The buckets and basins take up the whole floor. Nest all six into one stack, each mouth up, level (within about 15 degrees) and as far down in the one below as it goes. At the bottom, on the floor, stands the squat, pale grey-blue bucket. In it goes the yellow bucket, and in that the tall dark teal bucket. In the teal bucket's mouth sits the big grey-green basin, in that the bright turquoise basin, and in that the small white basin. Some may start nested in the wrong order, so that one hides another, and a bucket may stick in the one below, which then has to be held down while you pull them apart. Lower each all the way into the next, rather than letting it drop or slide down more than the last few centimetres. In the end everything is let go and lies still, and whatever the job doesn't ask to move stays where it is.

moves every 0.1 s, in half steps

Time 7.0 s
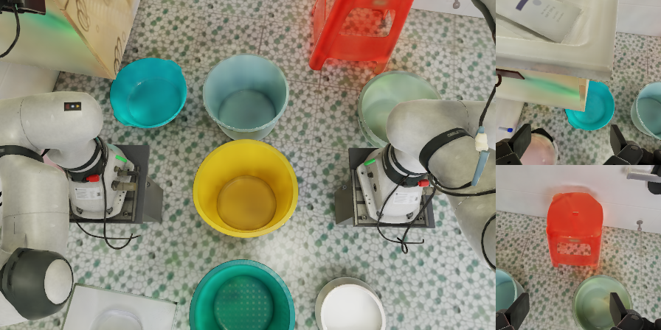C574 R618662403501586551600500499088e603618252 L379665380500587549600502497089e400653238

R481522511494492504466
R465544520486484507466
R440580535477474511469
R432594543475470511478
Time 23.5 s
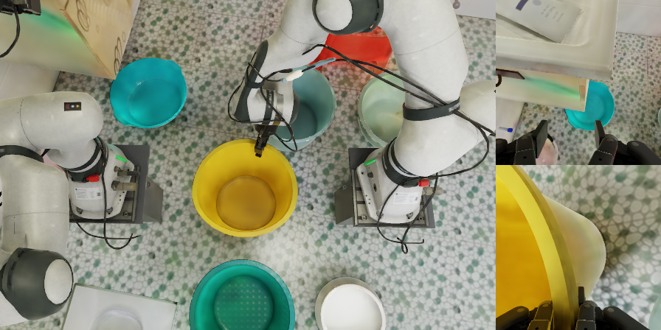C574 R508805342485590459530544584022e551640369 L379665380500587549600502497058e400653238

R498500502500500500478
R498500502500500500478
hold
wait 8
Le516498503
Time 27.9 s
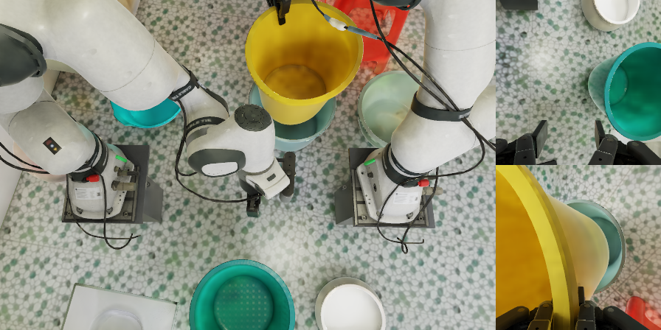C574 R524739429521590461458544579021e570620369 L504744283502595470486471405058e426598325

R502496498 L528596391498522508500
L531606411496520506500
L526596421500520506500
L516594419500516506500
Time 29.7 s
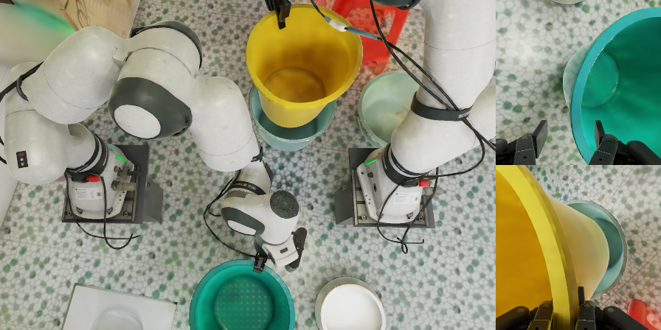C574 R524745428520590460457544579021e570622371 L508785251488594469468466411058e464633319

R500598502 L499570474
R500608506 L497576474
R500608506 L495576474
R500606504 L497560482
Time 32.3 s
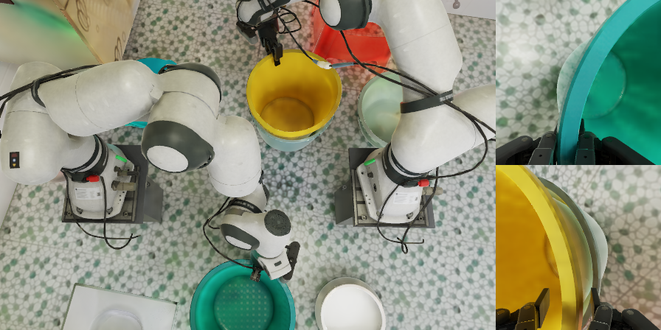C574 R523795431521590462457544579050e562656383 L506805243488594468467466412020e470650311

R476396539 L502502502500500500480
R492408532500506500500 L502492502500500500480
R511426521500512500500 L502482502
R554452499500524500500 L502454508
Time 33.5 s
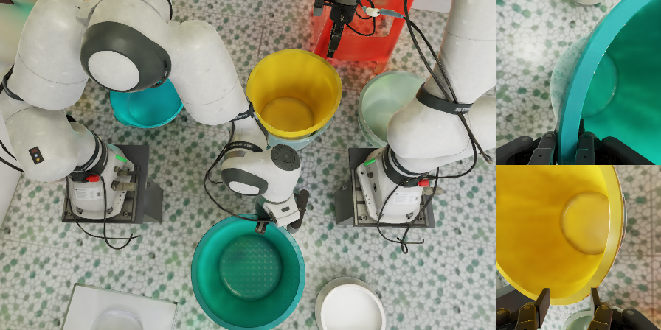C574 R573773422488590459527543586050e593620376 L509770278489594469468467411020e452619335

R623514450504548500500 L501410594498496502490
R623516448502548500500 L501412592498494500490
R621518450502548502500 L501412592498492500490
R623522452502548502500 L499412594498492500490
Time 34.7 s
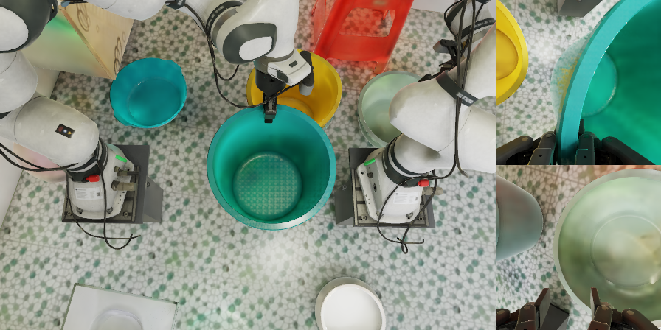C574 R651789392460591494590541515050e638622368 L513724345500594467500467406020e417596337

R618544458502546500500 L504450614498472502490
R616550460502546500500 L506458616498468500490
R616554460500548500500 L506466616498466500490
R614564460500548500500 L508476617498466500490
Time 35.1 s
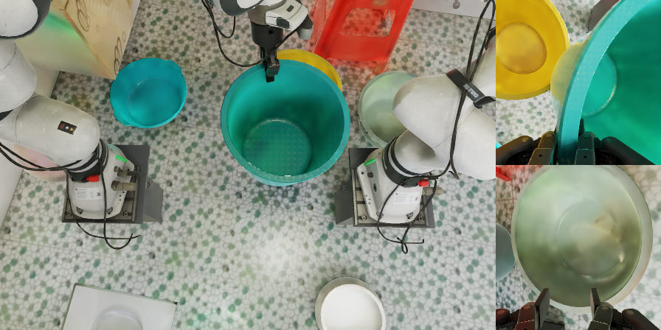C574 R676800382461592508590540482050e654633363 L513716371509594468523467409020e415597342

R612568464502546500500 L510480619498466502490
R592576473502540500500 L512486625498468502490
R573580478500534502500 L512488623498468500490
R536576496500522500500 L514492623498470500490
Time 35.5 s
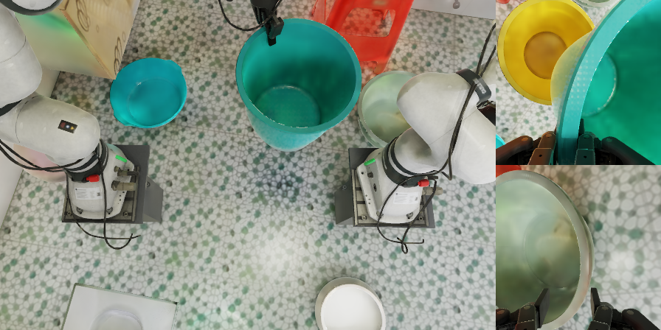C574 R694815375464591519581541458050e666648358 L515715398516594470546466418020e416602354

R514568509500512500500 L518494623500472500490
R500536508 L520500613500476502490
R502512502 L521504605498480500490
R504494500 L516518569498488500490
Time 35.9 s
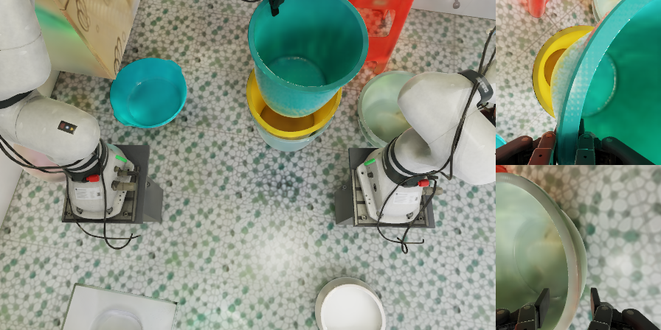C574 R695822377465591520580541456050e668655358 L517717422521594474559466427020e418610365

L512528545498494500490
L509520511
L510498501
L506484496
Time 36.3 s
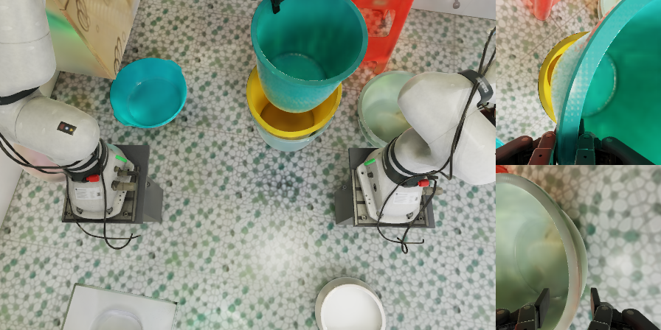C574 R695821376465591521580541456050e668655358 L518721426521594474560466428020e420615369

L502488494
L502494494
L504494496
L504492496
L502494496
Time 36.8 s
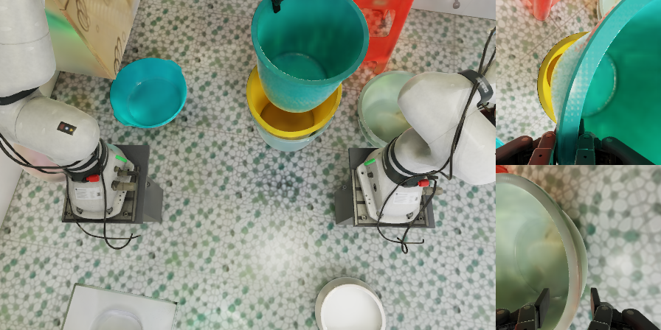C574 R695821376465591521580541455050e668655358 L519720425521594474560466428020e420614369

hold
hold
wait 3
R494516502 L498522496
R488532501500502500500 L496544492502500500490
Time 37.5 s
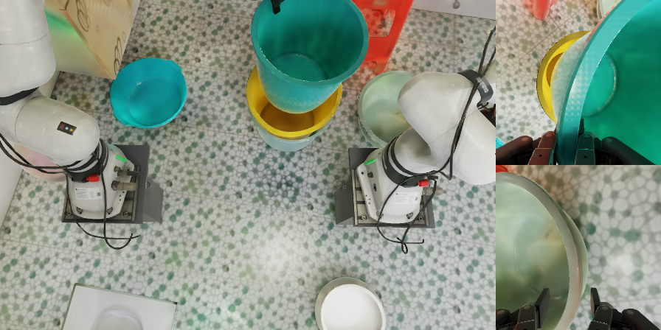C574 R694822376465591520580541455050e669657358 L518722424521594473560466428020e421615369

R482560505 L498582494
R480574509500502500500 L502600502
R477580515 L502610504
R477578519 L502608504
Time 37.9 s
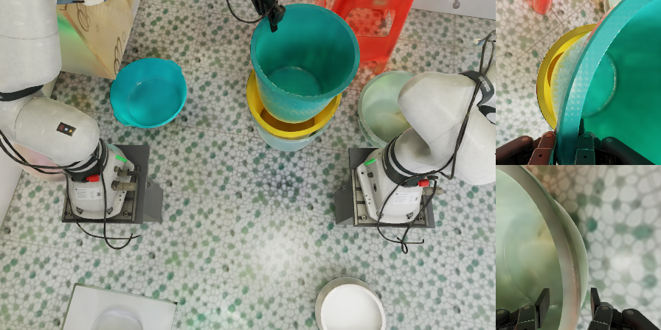C574 R689837378464591520579541454050e669668359 L518743424521594474561466428020e423622374

R483560519 L502606502
R489544513 L502608502
R496526508 L502610504
R496520506 L502608504
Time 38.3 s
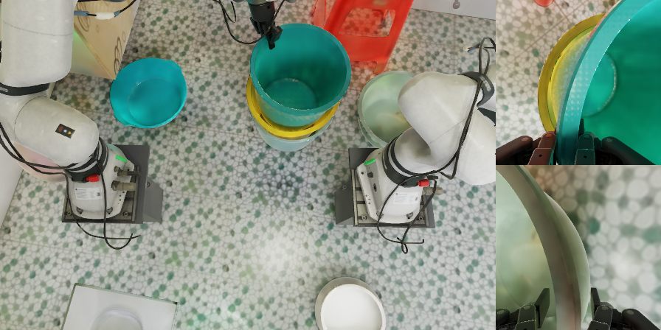C574 R686844380464591520579541454050e669675359 L518765424521594474561466428020e428634380

R498512504 L504598504
R502506504 L504592502
R504502502 L502564504
L500542506
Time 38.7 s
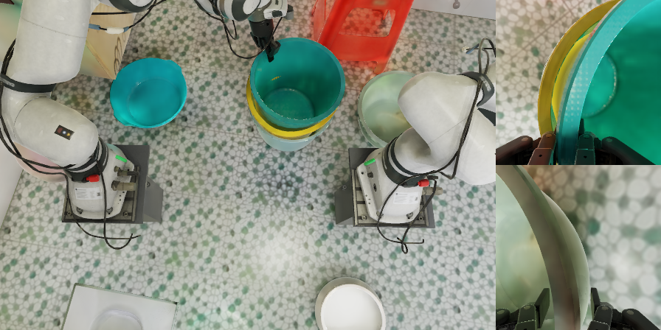C574 R686845380465591520579541454050e669677359 L518781423521594473560466428020e431645383

L500522506
L500524502
L500522502
L500518502
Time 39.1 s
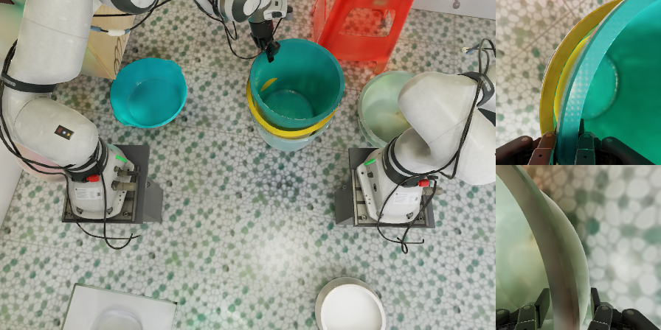C574 R686846380465591520579541454050e669677359 L518783424522594473560466428020e432646384

L500514500
L500512500
L500512500
L500512500
L498512500
L498512500
L498510498
L498510498
R500500500500500500460 L498510498502500500526
R500500500500500500460 L498510498502500500526
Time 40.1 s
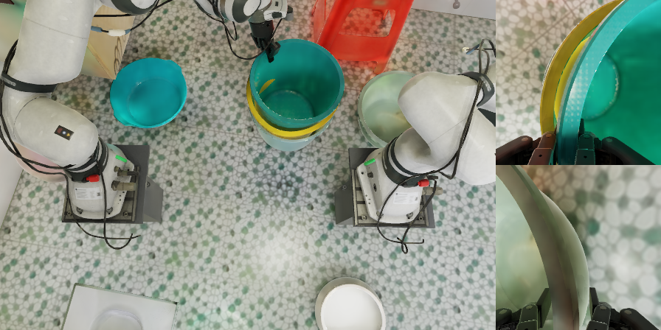C574 R686846380465591521579541454042e669677359 L518784424522594474560466428025e432647384

R500500500500500500460 L498510498502500500525
R500500500500500500463 L498504498500502502516
R500500502500500500472 L491472510500500500506
R498498502500500500478 L485444515
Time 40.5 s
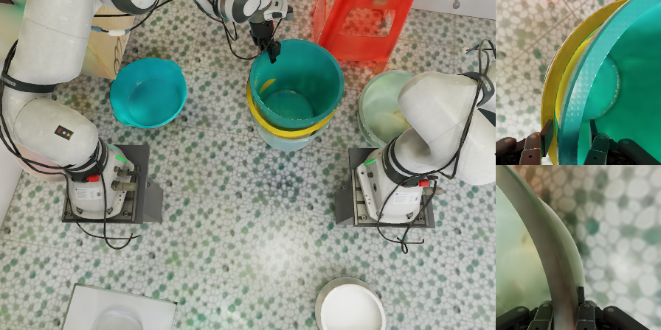C574 R686846380465591520579541454021e669677359 L518782426522594475561467428045e431645383

R500488502500500500478 L475406523
R498478500500500500478 L471390523
R498452500 L461410522502498502500
R498434500 L451438517506494506500
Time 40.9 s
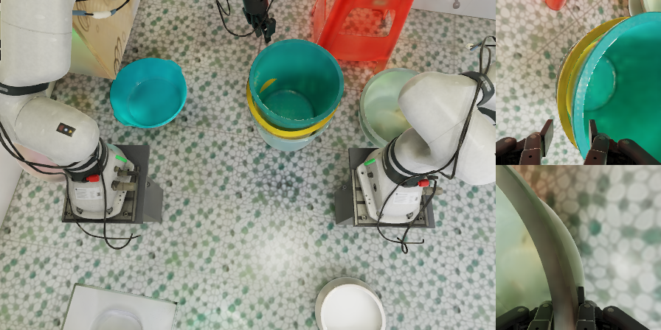C574 R686840380465591521579540454021e669671359 L511762431521595476562469428045e425632380

R496400498500498500490 L431488510511486511500
R494376496500496500490 L415514512515482515500
R490362495498494502490 L394552505521478521500
R486362495498492502490 L388572498523474523500
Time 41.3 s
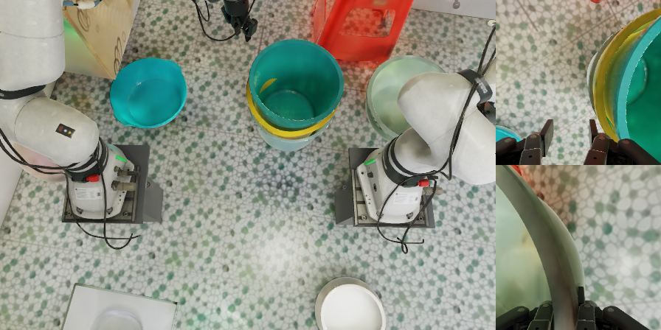C574 R686816381465591520581540457021e665648359 L492767434511599489575485436045e424625376

R482372497498492502490 L390590488523472525500
R478372499498492500490 L395594485521472525500
R474370503498492502490 L399598483521474529500
R470370506498490502490 L405602477519474529500
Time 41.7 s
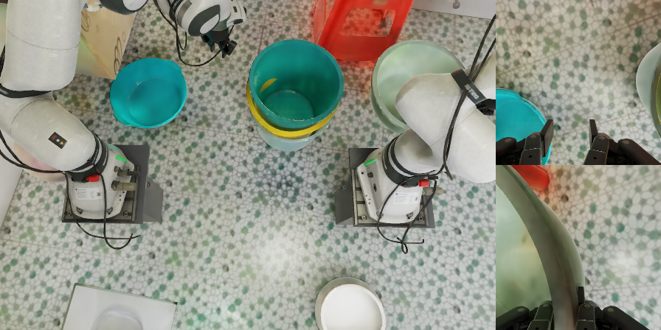C574 R682790382464591518583541461021e654625356 L470786430492600503588509453045e434629372

R463374512498490502490 L411606471517474527500
R461378514498492500490 L413608471515476527500
R451380517498490500490 L414610467513478527500
R445382519498490500490 L422610468511478527500
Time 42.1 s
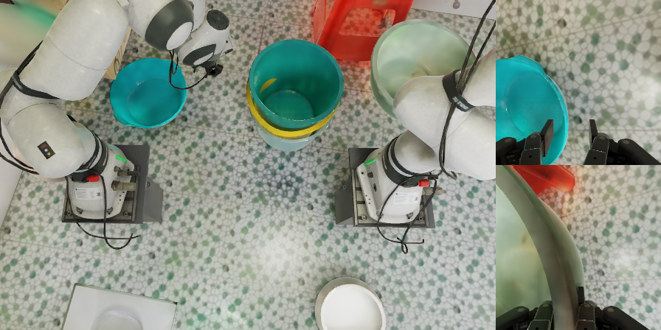C574 R674765386462591515585540467021e638607348 L452809423471595509591530471045e450645367

R435390525498488500490 L428608468509478524500
R430396528500488500490 L431608470507480522500
R416408530498486502490 L447588479503486516500
R410416529498486500490 L463570488501492510500
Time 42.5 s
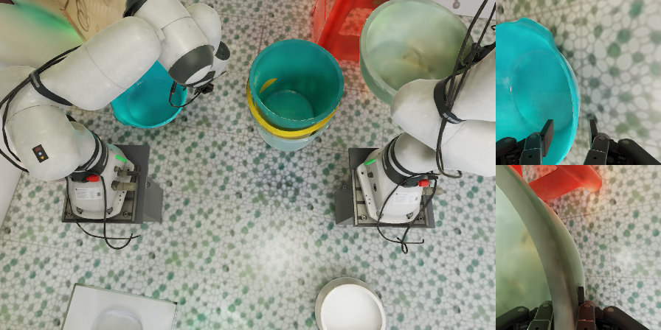C574 R658744393461591511588541476021e622595336 L439829417457590509588544483045e458665364

R396434531498484500490 L482530497502496504500
R388448530500482500490 L492508500
R381470526498482500490
R381482524498482500490 L498498498
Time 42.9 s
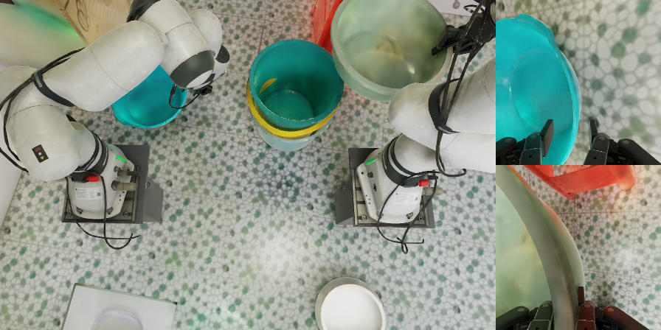C574 R635735399460591505591541488021e611591327 L438831417456589509588545485045e459668364

R375496520500482498490 L496500496
R375504516500482500490 L498502496
R375508510500482500490 L498500496
R373508507500482500490
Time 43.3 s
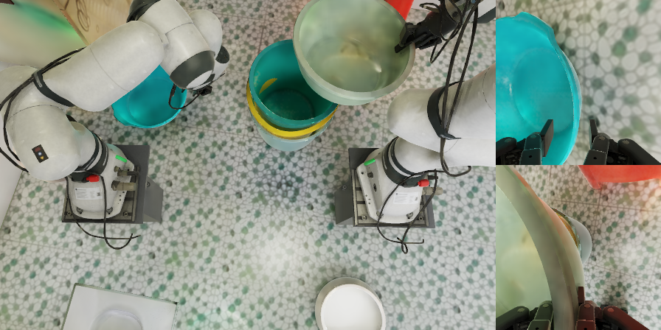C574 R608736402459591498591541501021e605590325 L437831417456589509588545485045e459668364

R375502508502486500490
R374496501500488500490
R392494502500492500490
R406494503
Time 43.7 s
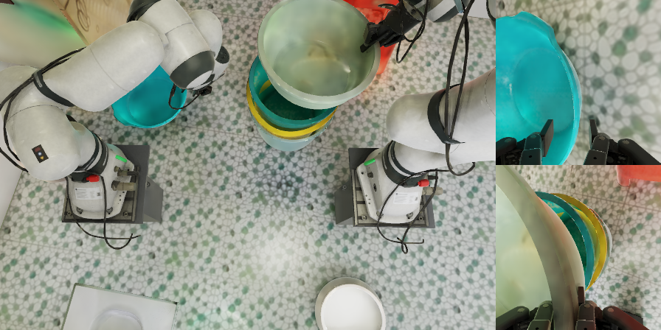C574 R584736402460591495591541509021e600590325 L437831417456589509588545485045e459668364

R442518503
R466538500
R492532502
R496510504
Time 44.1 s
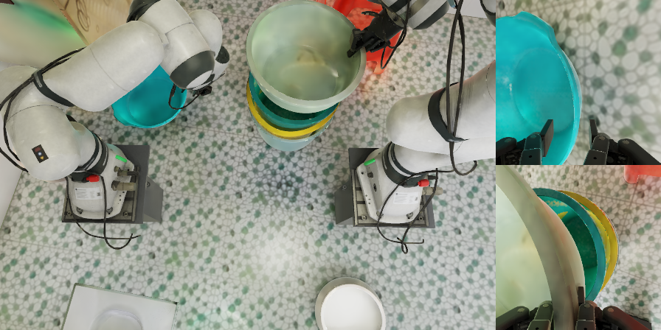C574 R578742402460591495591540509021e599591330 L437831417456589509588545485045e459668364

R496490506
R498494500
hold
hold
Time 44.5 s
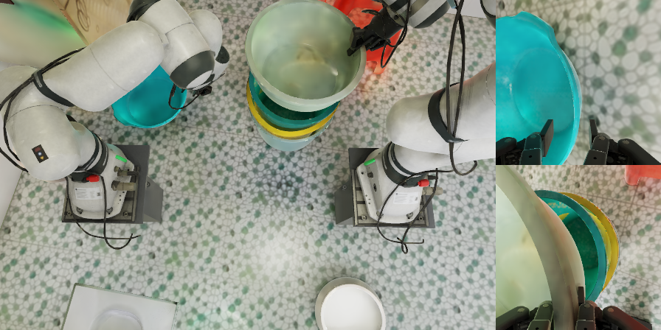C574 R577741402460591495591541509021e599591330 L437831417456589509588545485045e459669364

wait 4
R498522498502498500490 L494518498498498500505
R498546496 L490536493496498502505
R500576496 L478564497
R502584502 L472576503
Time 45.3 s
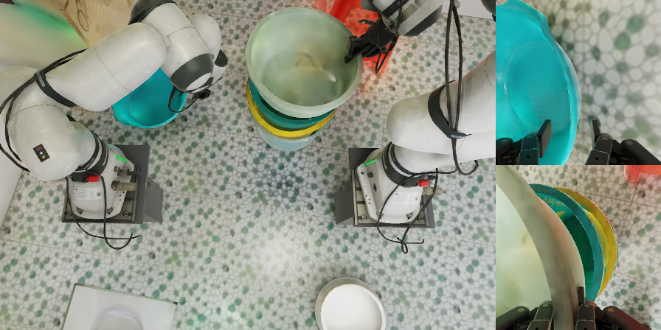C574 R578751401460591495591540510021e600593339 L434839416455589507588545484050e457675366

R500564506 L472568507
R498542504 L480554507
R498520502 L490530505
R498516502 L494518504
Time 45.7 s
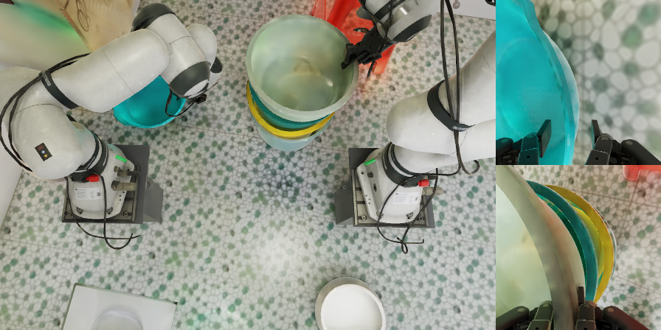C574 R577759402460591496591541510021e601597349 L430849416455589507588545485050e455685367

R500512500 L498508502
R500506500 L500504502
hold
hold
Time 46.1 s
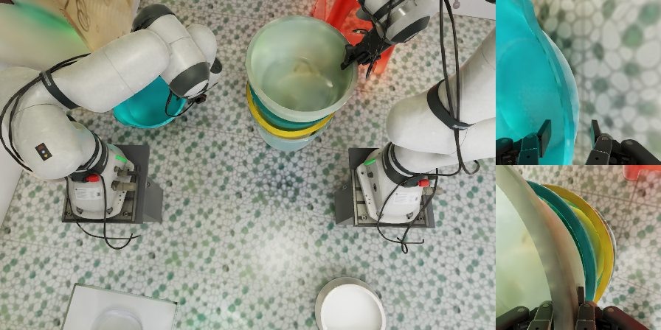C574 R577760402460591496591541510021e601598351 L429849417455589507588545485050e454685367

R500500498502500500522 L500502500500500500460
R500500498502500500522 L500502500500500500460
R500500498500500500522 L500502500500500500460
R502500500500500500515 L502502502500500500465
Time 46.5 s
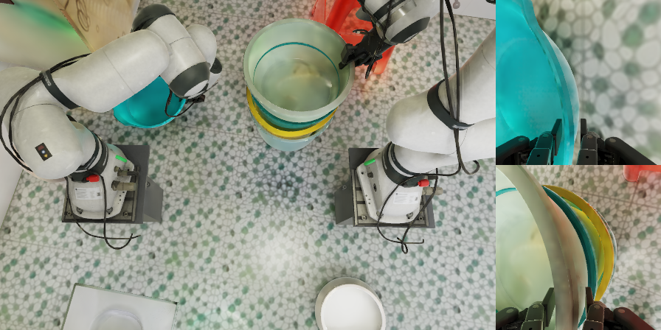C574 R577760402459591496591541510040e601598350 L429849416455589507588545485020e454685367

R502502500500500500506 L502502502500500500475
L500500500500500500485
L498500498500500500490
L498500498500500500490
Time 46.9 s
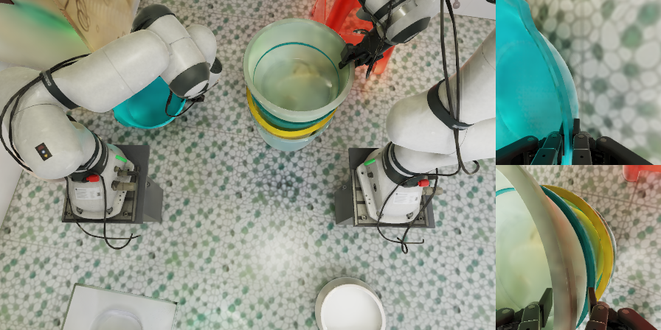C574 R578760402459591496591541510043e601598350 L430849417456589507588545484010e454685367

L498500500500500500490
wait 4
R500500500
hold
R512472501
R524446501
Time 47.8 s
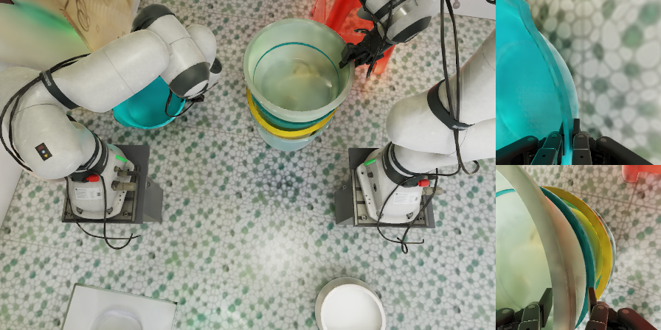C574 R579758403460591497591541510043e601597347 L429849417456589507588545485010e454685368

R538408500
R544394496
R523402487498488498500 L500490500
R497418476496476498500 L500482500
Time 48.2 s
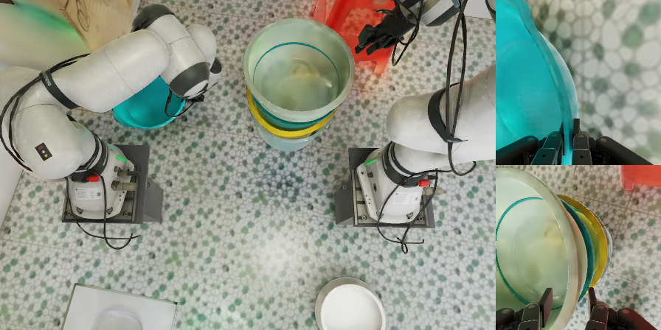C574 R584738402460591495590541516043e600590326 L429849417456589507588545485010e454684368

R456436454496456496500 L516464501500496500490
R435438443500442496500 L532454504500490500490
R412450425500430494500 L561448519500468502490
R404464415502424492500 L578452532500450502490
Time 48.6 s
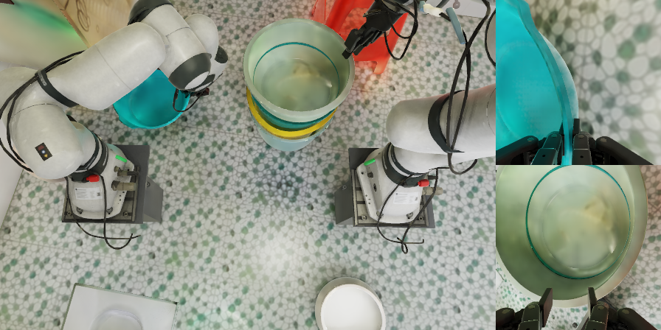C574 R569726389469592479574538555043e597589311 L438840419455590501590545500010e454678369

R403484407502424494500 L584452546496442502490e472484533
R407494407504424494500 L572454546496440500490e466494538
R415506399504424494500 L560442547498440500490
R417514398504426494500 L564432545498442500490
